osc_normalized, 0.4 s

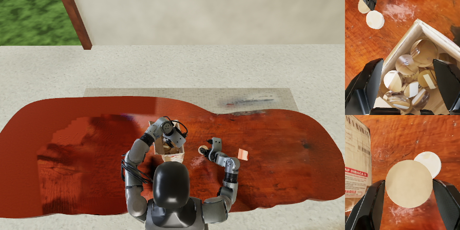R 342 -159 93, 62 35 -70, 3 -90 -43, 49. L 340 -8 189, -7 -37 -93, -68 69 -23, 56. Camera -127 -7 1117, 57 2 -82, 2 -100 -2

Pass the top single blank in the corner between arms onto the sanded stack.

[0.005, -0.014, -0.029, -0.218, 0.048, 0.003, -0.05, 0.002, 0.042, -0.031, 0.118, -0.018, -0.044, -0.34]
